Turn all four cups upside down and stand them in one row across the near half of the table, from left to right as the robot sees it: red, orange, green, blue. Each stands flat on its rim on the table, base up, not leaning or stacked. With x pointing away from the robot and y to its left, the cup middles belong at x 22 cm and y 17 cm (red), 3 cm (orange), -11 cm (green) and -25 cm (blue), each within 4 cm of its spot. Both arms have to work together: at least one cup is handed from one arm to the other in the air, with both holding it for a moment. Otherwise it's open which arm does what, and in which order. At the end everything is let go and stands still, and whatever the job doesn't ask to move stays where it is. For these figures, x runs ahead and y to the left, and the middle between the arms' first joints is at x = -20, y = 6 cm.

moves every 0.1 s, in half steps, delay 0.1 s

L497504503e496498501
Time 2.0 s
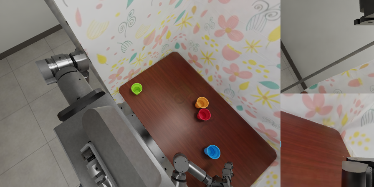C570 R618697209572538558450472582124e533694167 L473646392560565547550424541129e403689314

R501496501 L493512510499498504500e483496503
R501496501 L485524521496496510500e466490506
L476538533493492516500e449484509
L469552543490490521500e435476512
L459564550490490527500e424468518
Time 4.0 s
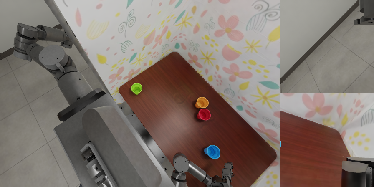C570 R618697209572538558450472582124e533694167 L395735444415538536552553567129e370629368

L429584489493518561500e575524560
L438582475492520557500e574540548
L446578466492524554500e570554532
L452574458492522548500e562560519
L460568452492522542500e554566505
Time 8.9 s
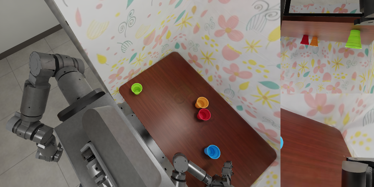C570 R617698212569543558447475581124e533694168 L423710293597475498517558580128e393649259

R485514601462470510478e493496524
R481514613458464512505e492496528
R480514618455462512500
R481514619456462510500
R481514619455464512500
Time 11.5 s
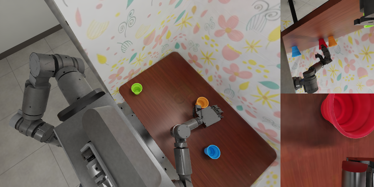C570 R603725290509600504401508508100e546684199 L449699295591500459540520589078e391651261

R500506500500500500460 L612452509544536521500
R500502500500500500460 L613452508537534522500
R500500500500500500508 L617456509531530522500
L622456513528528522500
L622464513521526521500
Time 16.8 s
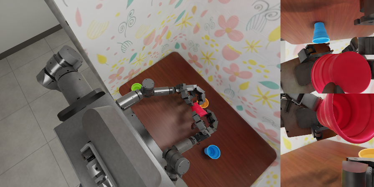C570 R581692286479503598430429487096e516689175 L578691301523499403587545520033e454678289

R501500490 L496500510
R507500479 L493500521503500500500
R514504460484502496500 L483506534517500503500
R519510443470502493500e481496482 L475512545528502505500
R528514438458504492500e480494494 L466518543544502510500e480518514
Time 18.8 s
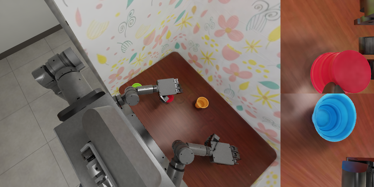C570 R608713238510599498421509560098e525689184 L547715326500600500582500557033e429686288

hold
hold
hold
R497508494 L504514496504500507500
R493518487 L508526491506502514500
R493534487 L514536486507502516500
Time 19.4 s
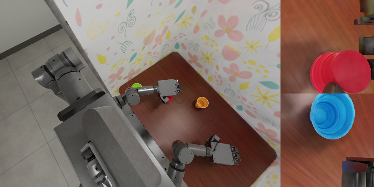C570 R608714237510599499420509560098e527690183 L548718325495600501582504557033e431685286

R494548489 L517544486507502516500e541472467
R497546492 L511530489503500508500e530478476
R499538496 L507514490
R500524500e516504498 L503506497500500500540
R500512500e516504498 L500502500500500500540
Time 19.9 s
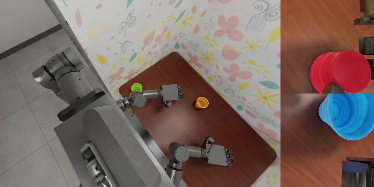C570 R607725235510599499420509560098e527691180 L550724322488599504582508557054e437681281

R500504500500500500460 L500488500499500499522
R500502500500500500460 L501478501497500500510e515480479
R500500500500500500508 L503460500484498496500e527474473
R500500500500500500505 L507444496467496490500
R500500500500500500505 L514444497455494486500
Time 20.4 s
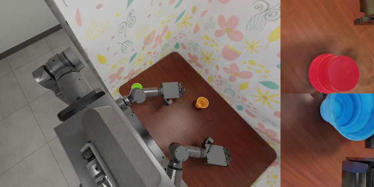C570 R607725235510599499420509560062e528691179 L551717322491599492582512557075e442678279

L520446497445492485500
R500490500 L527448496443492483500
R500478500501500501500 L532450496442492482500
R496456510517500506500 L537454494442492482500
R489438520530498507500 L540456491443492483500e523504528
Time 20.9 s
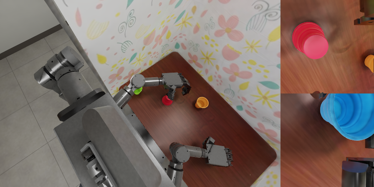C570 R607720236509600504420505560062e527691179 L558703321509579440580530552075e451674281

R479438536544496510500 L542458491442492482500e517508528
R471440550555496512500 L542464494443492483500
R465450558557494514500 L542464488440492483500
R462458564557494514500 L542464483443492483500
R459464567557494514500 L535472473446492483500e499502504
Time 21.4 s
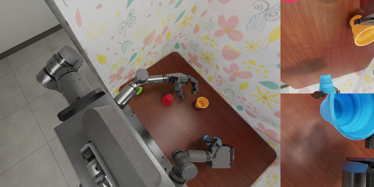C570 R599704250497586552419468550062e522690177 L570692317524532408583542537075e457674285

R458468568557494514500 L529482467446492483500e489510500
R460470570554494514500e470492493 L518494473462494490500
R460472570554494514500e470492493 L508498480476496493500
R460474570557494514500 L504500490489498497500
R460476570555494512500 Le486514509
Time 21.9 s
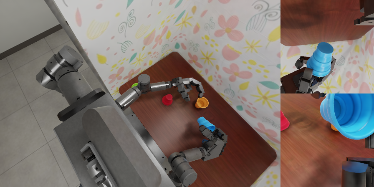C570 R588695270485543589424437518062e518689176 L574690310530500405585545527075e456674285

R464480571552494512500 Le483518511
R469486571550494512500
R481494551534494508500
R488500533521496504500e493496507
R496500516510500501500e489494506
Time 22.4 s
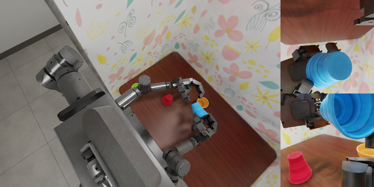C570 R581692286479503598431429487062e518689175 L575689311531499405585545527075e455675286

Le492510506
Le492510506
hold
hold
hold
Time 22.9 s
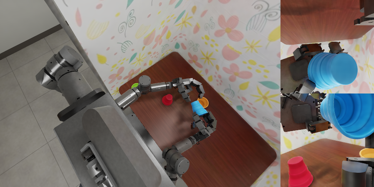C570 R580692286478503598431429487062e517689176 L575689310530499405585545527075e454676287

hold
hold
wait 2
L500508492
L503514483
L507514470
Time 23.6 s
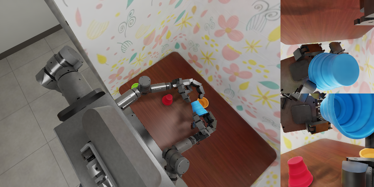C570 R580692286478503598431429487062e517689176 L575690309530499405585545527076e453677287

L510514459
L508508469e489508503
L506500483e493510507
L501500493500500500460
L501500499500500500460
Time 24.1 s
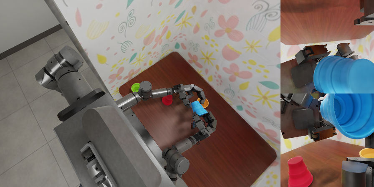C570 R580692286478503598431429487062e517689176 L577692302531499405585545527036e451678286

hold
L500500500500500500495
hold
hold
hold
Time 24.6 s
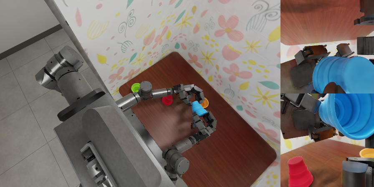C570 R580692286478503598431429487062e517689176 L577693302531499405585545527034e451678286

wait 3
R500500500500500500540
R500500500500500500540
R499500499500500500518
R499498499500500500506
R506500489 L494502506501502499500
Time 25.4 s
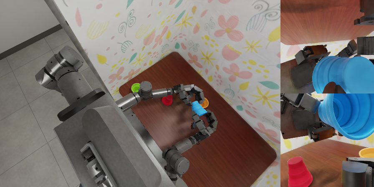C570 R581692286479503598430429487097e517689174 L577693302531499405585545527034e451678287

R508500480 L492502511504502499500
R522500452493500490500e491504460 L486504497518508498500
R536502426487500482500e497506441 L480504478532514496500
R552504411481500473500 L481506448545520491500e473526527
R564504403474500466500 L484508422554526491500e476524524
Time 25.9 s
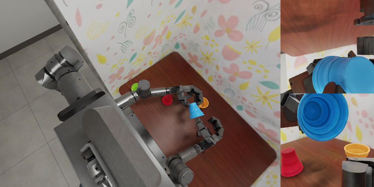C570 R589692271480515597422438493097e519690163 L573694297521522405590534527034e448682290

R570502403471500463500 L488506415557528491500
R571504405473500462500 L488506415559526491500
R571504405473500462500 L488508415559526491500
R573504406471500463500 L489510414559528491500
R574504408471500463500 L489514417558528490500
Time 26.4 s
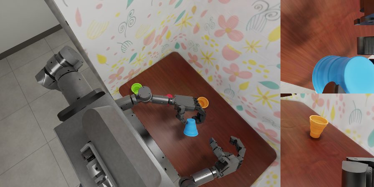C570 R610693244492545589405469507097e531690141 L569697274502570429598514516034e446685293

R574504405471500463500 L489518417558526490500
R570504409473500465500e560466416 L492528422559526491500
R567504415473500465500e557462425 L492538428559528491500
R549504439480500475500 L494550446557526491500
R529502462487500485500 L497560463554524491500e520496506
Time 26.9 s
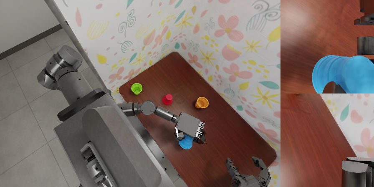C570 R628693221510564576401502511097e543684122 L567706254498597478600501494034e449684293

R513500482494498492500 L498548482540518494500
R503502497 L500532494524510496500
L500516500511504497500
hold
hold
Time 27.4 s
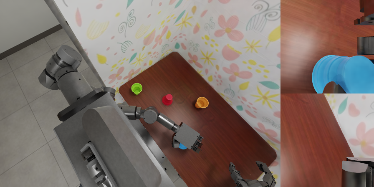C570 R630694219511566575401505510097e546682119 L566714251500600499599499484034e452684295

hold
L500512497503500500500
L499526496506500500500
L499538493504502499500
L499546490506502497500
L497534494
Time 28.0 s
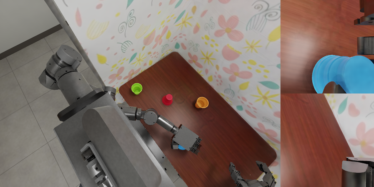C570 R630694219511566575401505510097e546682119 L566721249502600504599498483034e452684296

L499518496
L501508499499500501540
L500502500499500501540
R496492516496498499500 L500488500500498500521
R490482533493496499500 L500476500497498500511
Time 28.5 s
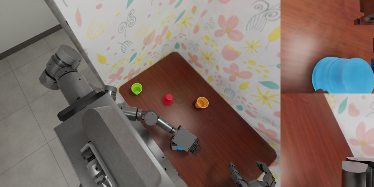C570 R629694220512568573401507510097e547683121 L566724250501600504599499484071e452684296

R481468565489490497500 L499452510486494503505
R475458594482486496500 L499428516475488503500
R471458609482484496500 L499420535462482505500
R468460618482482496500 L498420551451478507500
R467470619479482496500 L498432568448476507500
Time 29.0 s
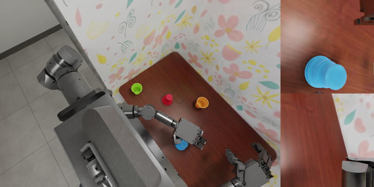C570 R623685245507580560401512495098e556687135 L566704256499596473600501497075e448684292

R466478620480482497500 L496448583446476509500
R466488623482482496500 L496460592448476507500
R467496622480484494500e572486610 L495468593448476507500
R468506620477484495500e560480610 L496476598446476509500e496496496
R468510620477482495500 L497482600448476507500e501494496
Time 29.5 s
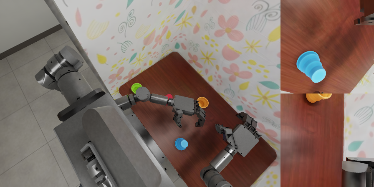C570 R614684277503591542404514477098e574687162 L565693282503570429598513517075e444684292

R468520620479482496500 L495486602448476507500
R470530616477484495500 L497488600445476507500
R470550605477484495500e494474595 L498488602446476509500
R472562596477484495500e482476584 L497488600448476507500
R479580572477484495500 L496492598451478507500
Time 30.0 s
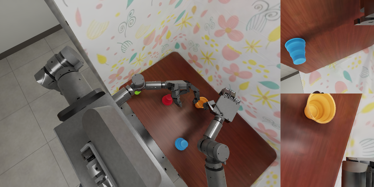C570 R605697307503598520410511459098e579680187 L564689309519525405590533527075e446683292

R486588551480484494500 L498492593453478507500
R493570524484490496500 L498492565469484506500
R500548506490494496500 L499496538480490503500
R499520504e487506504 L500498520490496501500
R501504501e489506500 L500500506
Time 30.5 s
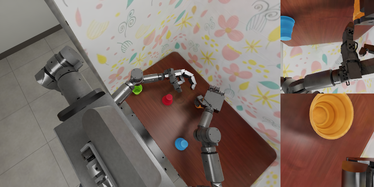C570 R604712314506599508414509450098e577677195 L564687325531499405585545527075e449681292

hold
hold
hold
R501508493 L506506491
R506516486 L511510483
R507534484 L514510483
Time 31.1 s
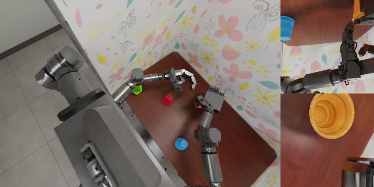C570 R604714313505599509414509449098e575678195 L565689323531499405585545527075e450681292

R507550484 L515510481
R503546491 L508506489
R501538499
R500526500
R500514500
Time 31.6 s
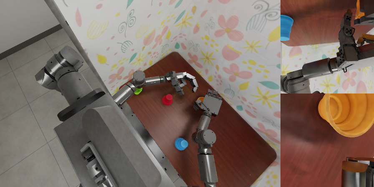C570 R605724311505599509414509450098e571681193 L567690321530499405585545527076e450680291

R500504500500500500460
R500500500500500500460
R500500500500500500510
R500500500500500500505
hold
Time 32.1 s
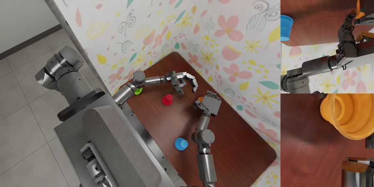C570 R605725311506599509414509450062e571681192 L567690321531499405585545527076e450680291

hold
R500488500501500501500
R500478500
R494458497513508513500
R489440492524514524500
R480440483534518531500
R470448476541524538500
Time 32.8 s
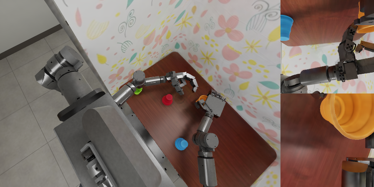C570 R602712309491596527409503458062e565684188 L567690321531499405585545527076e450680291

R462458468543526539500
R454462466543524539500
R453468465543524539500
R452470464543526539500 Le493506504
R450472462541526541500 Le492506506
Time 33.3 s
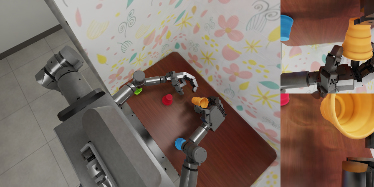C570 R591702300470567568405478479062e540691180 L567689320530499405586544526076e450680291

R450472462543524539500
R449474464543524539500
R447476468540524539500
R455480489538524538500
R460484506538524535500
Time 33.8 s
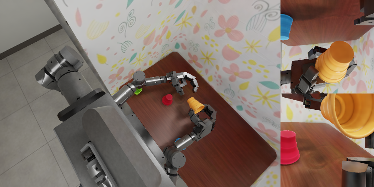C570 R577694293472519594415450485062e519689177 L567689320530499405586544527076e450681291

R475492514527516527500
R490498518516510515500
R497500511507506507500
hold
Re510504499
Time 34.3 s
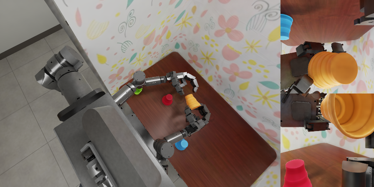C570 R573693296479502598421441484062e514686182 L567689320530499405586544527076e449681292

Re510504499
hold
hold
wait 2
L501510496
L504518493
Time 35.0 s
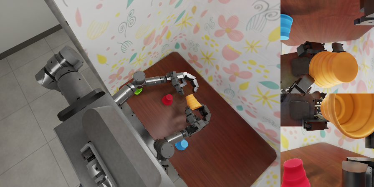C570 R574693296479502598421441485062e515686182 L567690320530499405586544527076e449681292

L508520480501502501500
L511522469
L511512466
Re513506498 L510502467
Re514506497 L507498479
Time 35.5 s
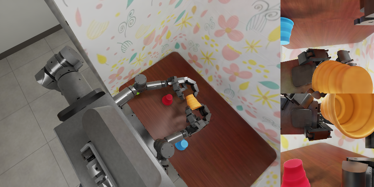C570 R574693296480502598421441485062e515686182 L570694313530500405585545527076e449681291

L503500489
L501500496500500500460
L501500499500500500460
hold
L500500500500500500496
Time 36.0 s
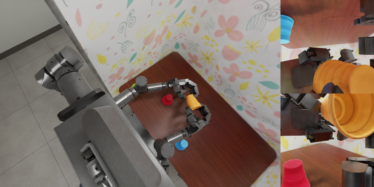C570 R574693296479502598421441484062e516687182 L570695312530500405585545527039e449681290

hold
L500500500500500500505
L500500500500500500506
L500500500500500500505
L500500500500500500505
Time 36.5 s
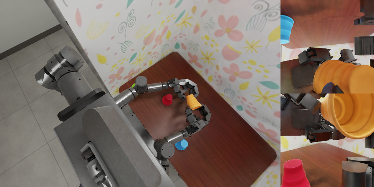C570 R574693296479502598421441485062e517687182 L570695312530500405585545527035e449681290

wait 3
R500500500500500500540
R500500500500500500540
R500500500500500500519
R501500499500500500507
R503500489 L497500509
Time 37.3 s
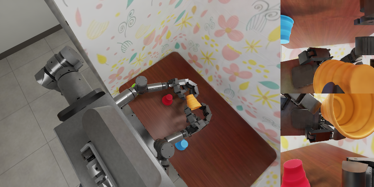C570 R574693296479502598421441485097e517688180 L570695312530501405585545527035e448681290

R504500479497498497500 L493502516503502500500
R508502463487494485500 L492512517518504501500
R510504450477492475500 L489518517530504504500
R502506449466486466500 L492522500542506505500
R495508451459482459500 L497526483555510507500
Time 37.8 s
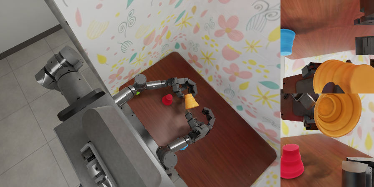C570 R576694286475524594412454488097e518690170 L568698314526522406585540533035e447683293

R493510451459482456478e495504434 L500524477557510508500
R488512449457480455478e487498434 L500526477557510508500
R484514448457478458508 L501524476557510508500
R484514445459478459500 L501524476558510507500
R481516442457476458500 L501524473558510507500
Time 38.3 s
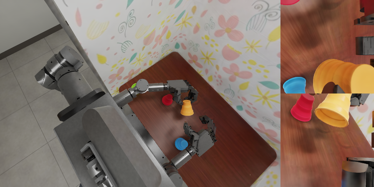C570 R573697271480570569402489482074e521691151 L568706307514571431587525543035e445684293

R480518441459474459500e502486426 L500524472557510508500
R477526438462470459500e509482422 L500522475557510508500
R474532435462468459500 L501522473558510507500
R476548442467468459500 L501522476555510507500
R478562453473466462500 L500522475552510507500
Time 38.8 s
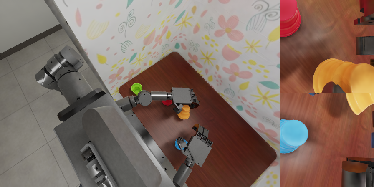C570 R567705255499594535412516455074e527688132 L568712301503598479590506543035e444683289

R490554470480476469500 L500516483538506504500
R497540489490484482500e514492483 L501510487523504503500e503488477
R501520496496492490500e501496496 L500504494511502503500e504490484
R500504497 L500498494
hold
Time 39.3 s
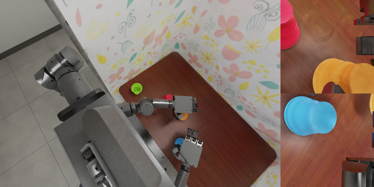C570 R565714251510596525422524442074e534685124 L569714298500600500591500541035e444682286

hold
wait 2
R504504490493500504500 L499514501500500494500
R511508480486500506500 L499526501501500490500
R508524477483500511500 L497538503501500490500
R508538474479500513500 L496546504501500490500
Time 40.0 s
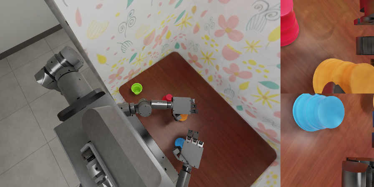C570 R567717247507598516422515440075e537685123 L568719297506600499592495540035e441685291

R507540482487500507500 L496534504
R501538496496500504500 L499518504
R501526499 L500506503500500500540
R501512499 L500500500500500500540
R500504500500500500460 L497488503500498500521
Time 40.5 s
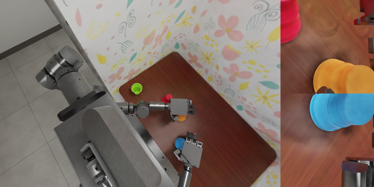C570 R568725245503599510421509439075e544685123 L568724298508600500591492540065e438689298

R500500500500500500460 L496474501499498499511
L473454513490494493505
R500500500500500500496 L448442527483490492500
L415456543480486492525
L392472556476482490525
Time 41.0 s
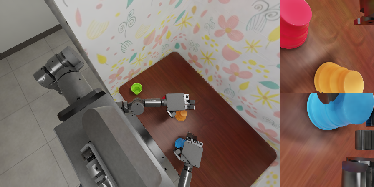C570 R568725245503599510421509439034e544685123 L557711303515598490588492548090e427688293

R500488500500502500505 L379490563480482494510
R503474500 L377498565486482500500
R523452497500518500500 L376504563494482506500e398470481
R544434493500536500500e449516529 L376508563499482510500
R573446488501552501500e411522556 L377508559500482511500
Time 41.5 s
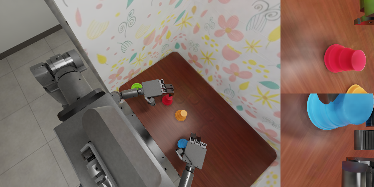C570 R574715244507599508414510451034e539687128 L524710321518597482577498563099e399683290

R599464485503564503500 L377508562509482517500
R612480484501568501500 L383506559514482520500e436442462
R619492482501568501500 L387506557519482521500
R607504485500564500500 L418506537511486517500
R593514485500562500500 L448504524510492513500
